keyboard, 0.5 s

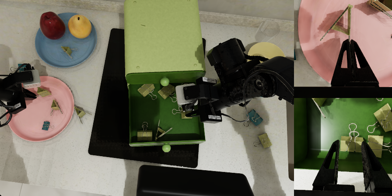R 110 618 155, -49 87 -4, -5 1 100, 28. L -345 723 215, 32 94 10, 33 -1 -94, 2. Camera 760, 0 96 28, 100 0 0

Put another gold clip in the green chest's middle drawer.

R> d34 r9 s6 z10 L> d52 r44 s26 i1 x2
